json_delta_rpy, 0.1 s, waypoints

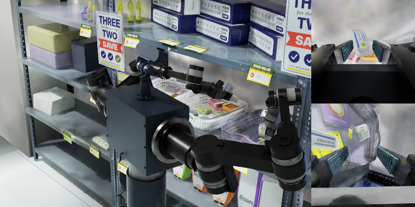R 578 -157 120, 64 47 -61, 61 18 77, 66. L 628 220 135, 86 37 -34, 27 -91 -30, 49. Base. Camera -709 -1289 869, 49 79 -37, 85 -53 0

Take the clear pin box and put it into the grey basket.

{"right": {"position": {"x": -98.5, "y": -44.8, "z": 70.0}, "rotation": {"roll": -3.7, "pitch": -2.8, "yaw": 30.0}, "grip": 0.81}, "left": {"position": {"x": -62.2, "y": -137.9, "z": 10.0}, "rotation": {"roll": 13.7, "pitch": 11.1, "yaw": -33.4}, "grip": 0.42}}
